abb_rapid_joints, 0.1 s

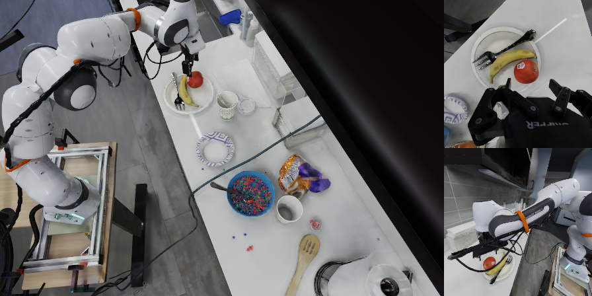R joints 47 30 0 -89 -2 119 66, 481 503 108, 1 0 -100, 34 94 0, 89. Camera 553 -354 1067, 2 44 -90, 100 -7 -1
MoveAbsJ [46.6,29.6,-0.1,-88.7,-1.6,119.2,66.3], vmax, fine, tool0;
g_MoveTo 88.6;

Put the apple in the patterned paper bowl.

MoveAbsJ [46.2,31.3,0.0,-90.3,-1.4,122.6,65.7], vmax, fine, tool0;
